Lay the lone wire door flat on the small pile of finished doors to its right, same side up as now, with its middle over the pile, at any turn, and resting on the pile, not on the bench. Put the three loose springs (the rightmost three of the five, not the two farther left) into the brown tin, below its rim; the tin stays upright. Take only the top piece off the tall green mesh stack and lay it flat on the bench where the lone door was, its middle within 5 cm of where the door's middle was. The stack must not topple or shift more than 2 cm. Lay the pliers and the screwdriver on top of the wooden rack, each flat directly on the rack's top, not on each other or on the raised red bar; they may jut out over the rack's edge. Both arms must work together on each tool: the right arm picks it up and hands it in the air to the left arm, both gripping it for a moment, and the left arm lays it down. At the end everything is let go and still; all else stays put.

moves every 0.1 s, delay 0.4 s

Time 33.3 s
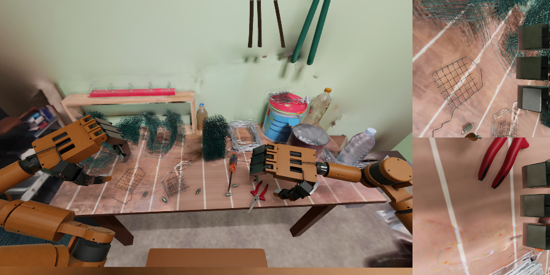C543 R563643339512599509541503409062e654618256 L418613336500600501499499600061e427622284 E500543

R499499499
R498499499
R498499499
R498499499500499501500
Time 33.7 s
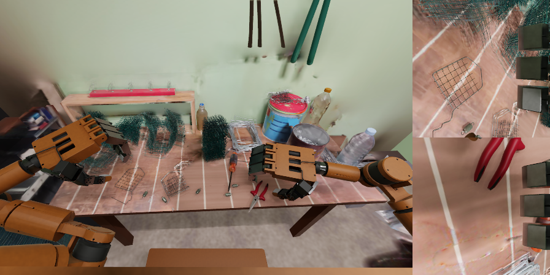C543 R562643339512599508542503409062e654618257 L418613336500600501499499600061e427622284 E500543

R498498499
R498498499
R498499499
R498499499
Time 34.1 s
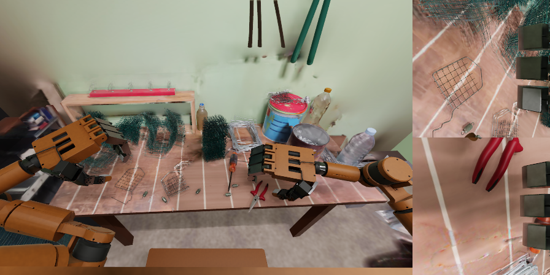C543 R561643338512599509542503409062e654618257 L418613336500600501499499600061e427622284 E500543

R498499499499499500500
hold
hold
hold
